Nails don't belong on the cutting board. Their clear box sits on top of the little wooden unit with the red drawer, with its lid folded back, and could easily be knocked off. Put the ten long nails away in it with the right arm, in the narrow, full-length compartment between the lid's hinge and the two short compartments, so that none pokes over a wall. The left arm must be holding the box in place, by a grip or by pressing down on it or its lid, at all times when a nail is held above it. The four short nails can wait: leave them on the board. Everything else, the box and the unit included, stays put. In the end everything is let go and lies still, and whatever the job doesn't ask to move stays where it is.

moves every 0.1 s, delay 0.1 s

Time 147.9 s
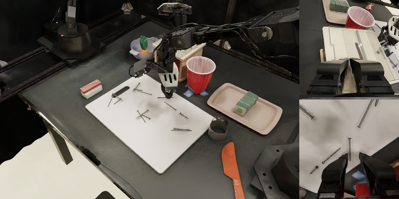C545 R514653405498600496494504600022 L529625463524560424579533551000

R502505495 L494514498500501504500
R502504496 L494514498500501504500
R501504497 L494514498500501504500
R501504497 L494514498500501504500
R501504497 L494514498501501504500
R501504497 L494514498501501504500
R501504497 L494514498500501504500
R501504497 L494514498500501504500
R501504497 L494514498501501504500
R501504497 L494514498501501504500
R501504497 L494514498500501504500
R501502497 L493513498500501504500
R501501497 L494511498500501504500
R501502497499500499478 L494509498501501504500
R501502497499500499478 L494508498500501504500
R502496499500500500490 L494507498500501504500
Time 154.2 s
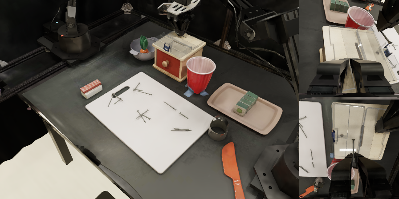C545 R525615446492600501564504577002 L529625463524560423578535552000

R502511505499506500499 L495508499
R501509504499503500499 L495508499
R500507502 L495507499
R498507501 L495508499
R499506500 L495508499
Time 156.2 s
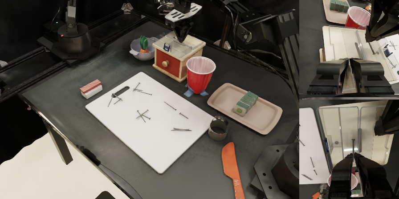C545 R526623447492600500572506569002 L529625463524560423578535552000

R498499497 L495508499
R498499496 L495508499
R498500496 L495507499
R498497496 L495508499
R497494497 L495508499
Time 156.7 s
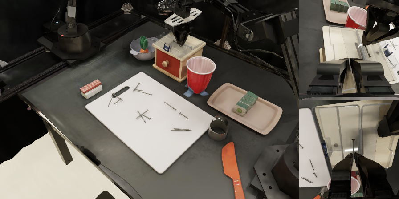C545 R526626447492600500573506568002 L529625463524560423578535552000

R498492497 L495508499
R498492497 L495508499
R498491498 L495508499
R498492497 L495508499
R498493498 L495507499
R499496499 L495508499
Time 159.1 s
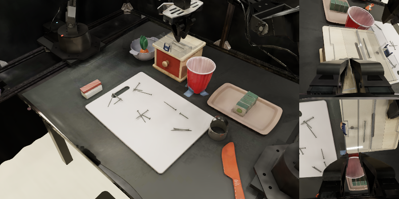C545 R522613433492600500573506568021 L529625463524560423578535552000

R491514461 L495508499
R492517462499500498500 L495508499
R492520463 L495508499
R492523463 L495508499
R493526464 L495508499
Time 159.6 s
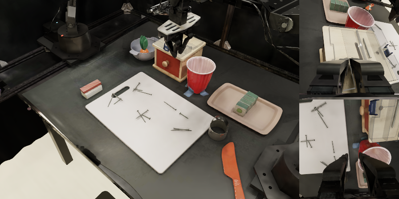C545 R519619416493600500574505568021 L529625463524560423578535552000

R493530467498499499500 L495508499
R494533469 L495508499
R495535471 L495508499
R495537474499500498500 L495508499
R495540476 L495507499
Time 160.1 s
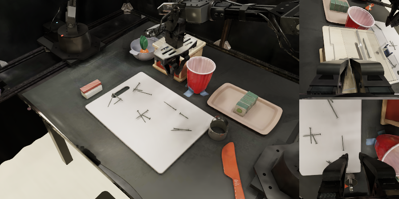C545 R516631402493600499573506568021 L529625463524560423578535552000

R496541479 L495508499
R498531486 L495508499
R500530492498499497500 L495508499
R502532494497500497500 L495508499
R502535495497500497500 L495508499
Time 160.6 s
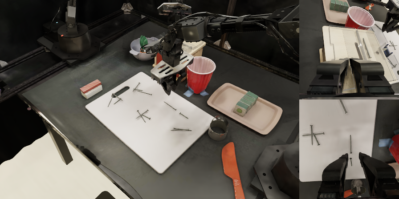C545 R514640397493600499573506568021 L529625463524560423578535552000

R502532494497500497500 L495508499
R501527494498500497500 L495508499
R502524495498500497500 L495508499
R502522496498500497500 L495508499
R503522497498499497500 L495508499
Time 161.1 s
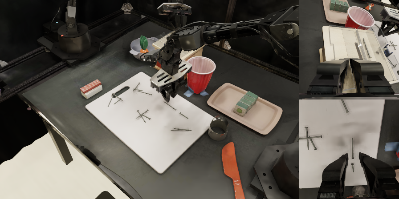C545 R514647396493600499573506568021 L529625463524560423578535552000

R504521497498499497500 L495507499
R503520498498499497500 L495508499
R504521497498500497500 L495508499
R504521497498500497500 L495508499
R503518497498499497500 L495507499
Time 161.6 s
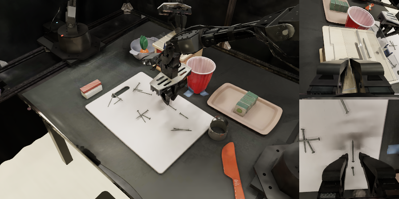C545 R514650396493600499573506568021 L529625463524560423578535552000

R504516497498499497500 L495508499
R503513497498499497500 L495508499
R504513497498500497500 L495508499
R503513497498499497500 L495508499
R503513497498499497500 L495508499
R503509498 L495508499
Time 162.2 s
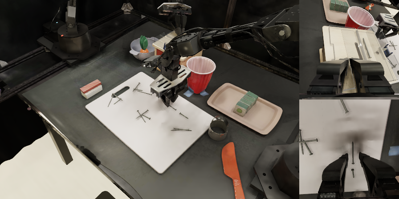C545 R515653396494600498573506568021 L529625463524560423578535552000

R501505498 L495508499
R501503499 L495508499
R501503499 L495508499
R501503499 L495508499
R501502499 L495508499
R501503499 L495508499
R501503499 L495508498
R501502499 L495507499
R501502499 L495508499
R501503499 L495508499
R501503499 L495508499
R501502499499500500479 L495508498
R501503499499500499479 L495508499
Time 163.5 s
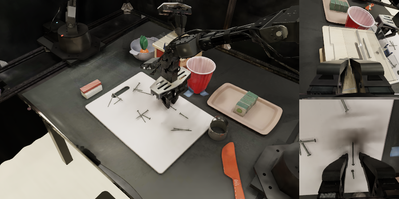C545 R514653396495600498573505568010 L529625463524560423578535552000

R501503500499500499491 L495508499
R501502500 L495508499
R501503500 L495508498
R501502499 L495507499
R500496500 L495508499
R500491499 L495508498
R500478500 L495508499
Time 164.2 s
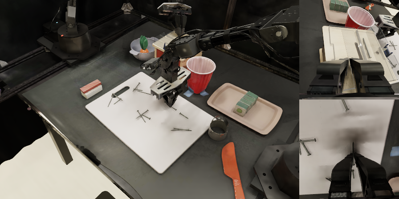C545 R515653395496600496573505568002 L529625463524560423578535552000

R498465501 L495508498
R495453505504501504499 L495507499
R495447506507501506499 L495507499
R495461505506501505499 L495508498
R495476505504501504499 L495508499
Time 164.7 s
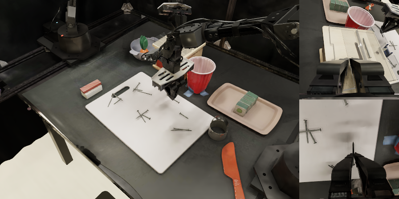C545 R516640395496600498573505568002 L529625463524560423578535552000

R495487503502500503499 L495508499
R495488504502500503499 L495508498
R495488504502500503499 L495507499
R496489504502501503499 L495508498
R497491504 L495508498
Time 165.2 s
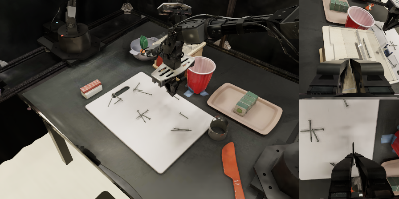C545 R515638395494600499573505568002 L529625463524560423578535552000

R498494503 L495508499
R499498501 L495508498
L495508498
L495508499
L495508498
L495508499
R502482510 L495508498
R504463519 L495508498
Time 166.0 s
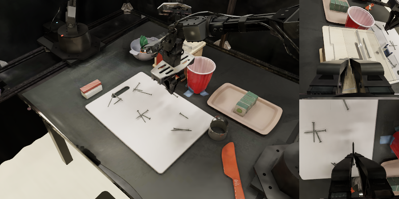C545 R514636396493600500573506568002 L529625463524560423578535552000

R507453534 L495508498
R510454543501500501499 L495508498
R511466545 L495508498
R511480542 L495508499
R508488539 L495507499
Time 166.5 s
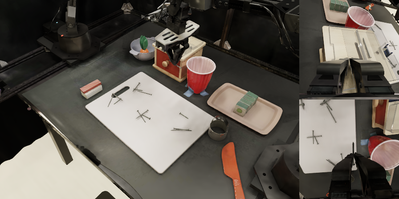C545 R518617413491600502573506568002 L529625463524560423578535552000

R505494526 L495508498
R505498527 L495508499
R505499532 L495508498
R508500539499500500499 L495508498
R507500529 L495508498
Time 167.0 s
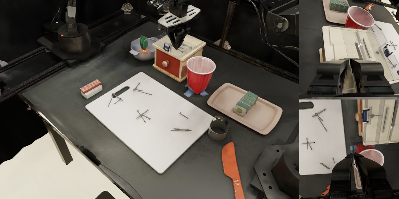C545 R520613427491600502573506568002 L529625463524560423578535552000

R508504530 L495507499
R506507533 L495508498
R506510536 L495508498
R508508529 L495508498
R506513521 L495508499
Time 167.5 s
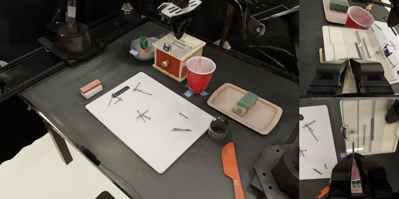C545 R523614441490600502574506567002 L529625463524560423578535552000

R502516515 L495507498
R501518513 L495508499
R502517511 L495508498
R503514510 L495508498
R502510507 L495508499
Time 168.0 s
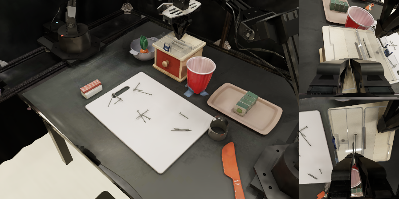C545 R523619446491600502574506568002 L529625463524560423578535552000

R502509504 L495508498
R501511501 L495508498
R501512500 L495508498
R501514499 L495508498
R501512499 L495507498
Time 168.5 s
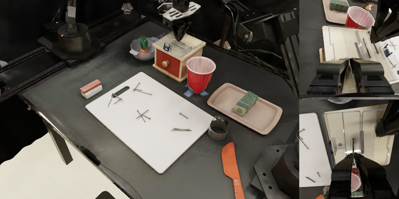C545 R523621448490599502574506567002 L529625463524560423578535552000

R502509498 L495508498
R502507498 L495508498
R502505498 L495508498
R501504498 L495508498
R501503498 L495508499
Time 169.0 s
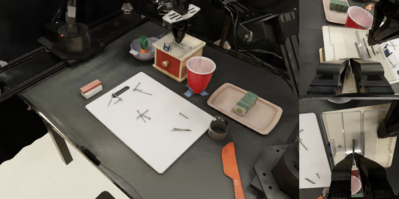C545 R523623447490600502574506567002 L529625463524560423578535552000

R502503498 L495508498
R501503499 L495508498
R501502499 L495508498
L495508498
L495508498
L495508499
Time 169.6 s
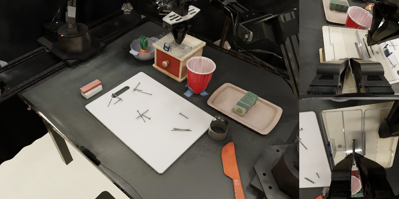C545 R524624447491600501573506568002 L529625463524560423578535552000

L495508498
L495508498
R500499500501500500514 L495508498
R500499500501500500507 L495508498
R501495501 L495508498
R498492499 L495508498
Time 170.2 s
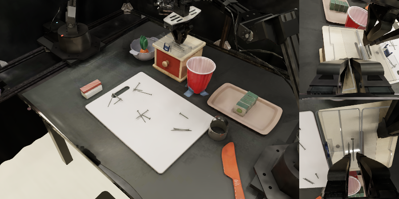C545 R525625447491600501574506567007 L529625463524560423578535552000

R497482500 L495508498
R497473501 L495508498
R496472488502496501500 L495507499
R496479473500492500500 L495508498
R494482474501492500500 L495508498
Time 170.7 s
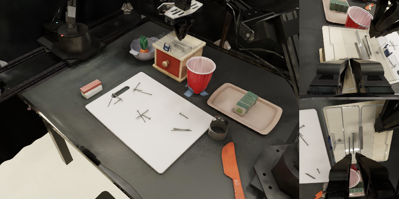C545 R525618444491600500571506570007 L529625463524560423578535552000

R493488469501492500517 L495508498
R494495464501491500517 L495508498
R495498458501489500510 L495508498
R495498468501492500500 L495508498
R495502467500492500500 L495508499
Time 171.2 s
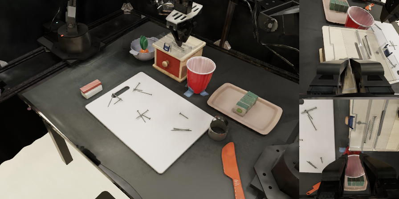C545 R524615429491600500562505578023 L529625463524560423578535552000

R496506465500491499500 L495508498
R495507458500489499500 L495508498
R495505468500491499500 L495508498
R496507468500491499500 L495508498
R498512466500491499500 L495508498
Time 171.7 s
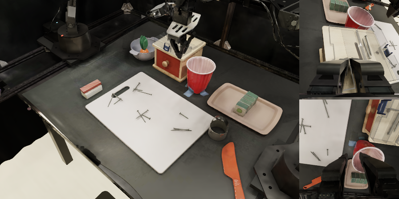C545 R523617414493600498551505586023 L529625463524560423578535552000

R497513460500490499500 L495508498
R495510469500492499500 L495508498
R496513469500491499500 L495508498
R498516467500490499500 L495508498
R498518462500489499500 L495508498
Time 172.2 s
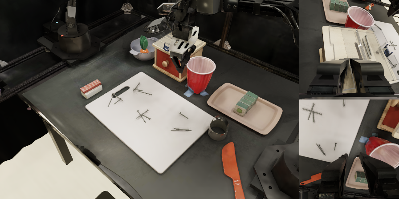C545 R523622400493600498540505591023 L529625463524560423578535552000

R497514470500492499500 L495508498
R497517471499492498500 L495508498
R498521468499491498500 L495508498
R497525463499489498500 L495508498
R497519471500491499500 L495508498
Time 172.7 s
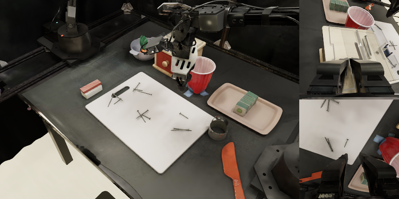C545 R522628386495600496528505596023 L529625463524560423578535552000

R498522473499491499500 L495508498
R499527472499490498500 L495508498
R499532468499489498500 L495508498
R498525474499491498500 L495508498
R499526481500492498500 L495508498
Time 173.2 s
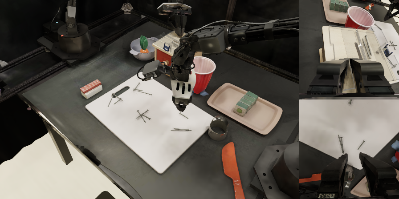C545 R521637374496600496514505599023 L529625463524560423578535552000

R500528486500492498500 L495508498
R501530487499491498500 L495508498
R501529487498492497500 L495508498
R502524490498494497500 L495508498
R502522492499497497500 L495508498
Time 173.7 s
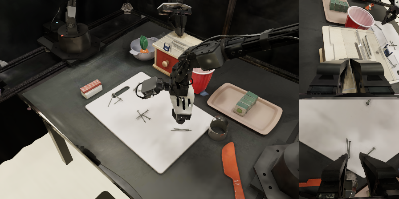C545 R521645370496600496504504600023 L529625463524560423578535552000

R502521494499498497500 L495508498
R503519495499499497500 L495508498
R503517496498499497500 L495508498
R503517496498500497500 L495508498
R504518496498500497500 L495508498
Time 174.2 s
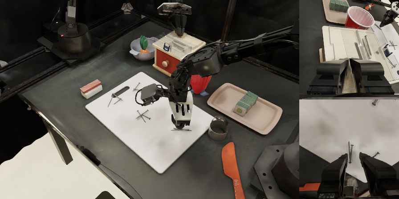C545 R520649369497600496503504600023 L529625463524560423578535552000

R504518496 L495508498
R504515496 L495508498
R504512496 L495508498
R504511496 L495508498
R504510496 L495508498
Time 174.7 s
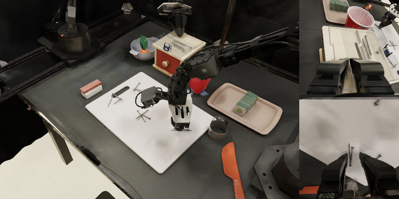C545 R520651369497600496503504600023 L529625463524560423578535552000

R504510496 L496507499
R502507497 L495508498
R501504497 L495508498
R500502498 L495508498
R500502498 L495508498
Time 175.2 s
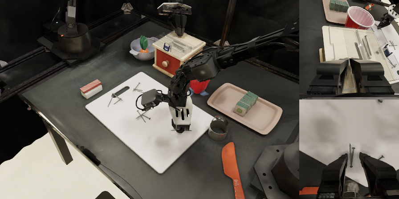C545 R521653369498600495503505600023 L529625463524560423578535552000

R500502498 L495508498
R501502498 L495508498
R500502498 L495508498
R501502498 L495508498
R500502499 L495508498
R500502498 L495508498
R500502498 L495508498
R500502498 L495508498
R500502498500499500477 L495508498
R500502498500499500477 L495508498
R502500500500500500489 L495508498
R503499500 L495508498
R502499501 L495508498
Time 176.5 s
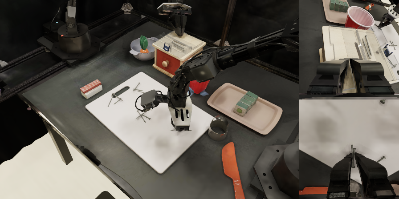C545 R521653368498600495503506600004 L529625463524560423578535552000

R502499501 L495508498
R502493500 L495508498
R502487501 L495508498
R501475502501505501497 L495508498
R499464505502510502497 L495508498
R497455511503516503497 L495508498
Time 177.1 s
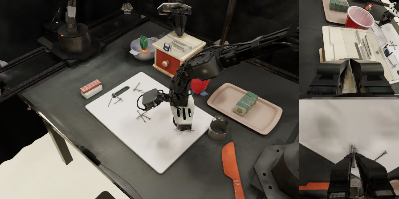C545 R523649367500600493508507599004 L529625463524560423578535552000

R495451517503519504497 L495508498
R496464516503514504497 L496507499
R497478512502507503497 L495508498
R496488508502502503497 L495508498
R496490507502501503497 L495508498
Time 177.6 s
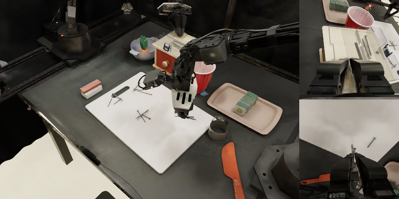C545 R522639369498600495523506597004 L529625463524560423578535552000

R495490507502502503497 L495508498
R496491507502502503497 L495508498
R497493505 L495508498
R498496503 L495508498
R498498502 L495508498
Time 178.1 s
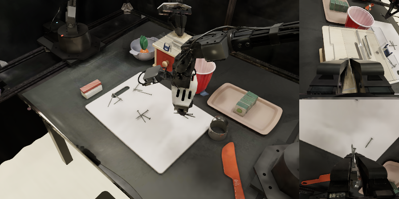C545 R522636371495600496524505597004 L529625463524560423578535552000

R499499501 L495508498
L495508498
L495508498
L495508498
L495508498
R500488515500504500497 L495508498
R501475530500508501497 L495508498
R503473540501511501497 L495508498
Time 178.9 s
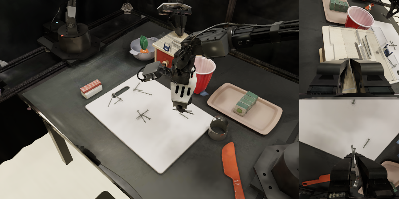C545 R521632376494600497528504596004 L529625463524560423578535552000

R503479540500510501497 L496507499
R502484537500508500497 L495508498
R502488537499508500497 L495508498
R502489538499508500497 L495508498
R502491538499508500497 L495508498
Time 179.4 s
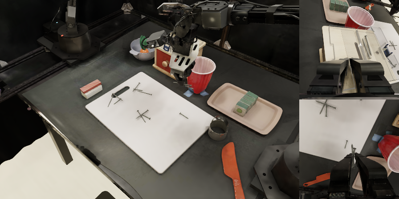C545 R521623394491600500542504591004 L529625463524560423578535552000

R501491539500508500497 L495508498
R501492540500508500497 L495508498
R501493540500508501497 L495508498
R502494540500508501497 L495508498
R502494541499508501497 L495508498
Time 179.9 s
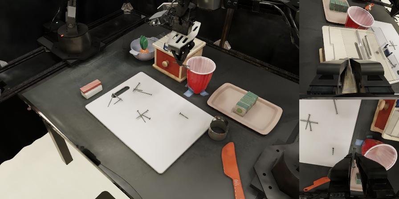C545 R522618412489599502553504585004 L529625463524560423578535552000

R501495540499508501497 L495508498
R501496540500508501497 L495508498
R501497541500508501497 L495508498
R501497541500508501497 L495508498
R501499541500509501497 L495508498
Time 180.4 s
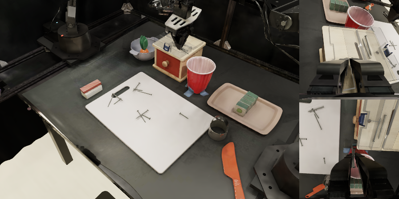C545 R522615430488599504563505578004 L529625463524560423578535552000

R501500540500508501497 L495508498
R501502536500507501497 L495508498
R501501526500505501497 L495508498
R500506519500504500497 L495508498
R499509514500503500497 L495508498
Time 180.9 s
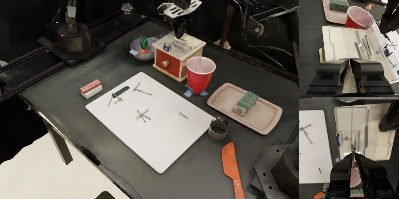C545 R523616445487599505571505570004 L529625463524560423578535552000

R499512511500502500497 L495508498
R500510510500502500497 L495508498
R501507509 L495508498
R501506506 L495508498
R501507502 L495508498
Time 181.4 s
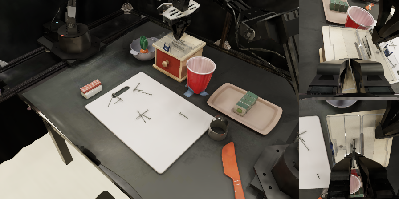C545 R522620449487599505572505569004 L529625463524560423578535552000

R499508501 L495508498
R500510499 L495508498
R501509498 L495508498
R501507498 L495508498
R501503498 L495508498
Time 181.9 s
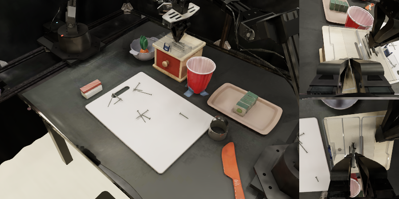C545 R522623449487599506573505569004 L529625463524560423578535552000

R501501498 L495508498
R501501498 L495508498
R501501498 L495508498
L495508498
L495508498
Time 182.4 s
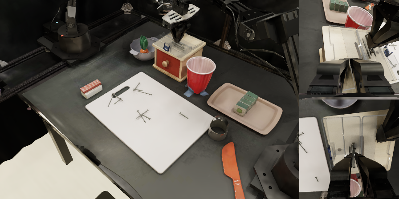C545 R522623449487599505573505568004 L529625463524560423578535552000

L495508498
R500498500 L495508498
R500498500 L495508498
R499498500 L495508498
R499498500 L495508498
R499498500 L495508498
R500498500500500501514 L495508498
R499497500500500501506 L495508498
R500495500 L495508498
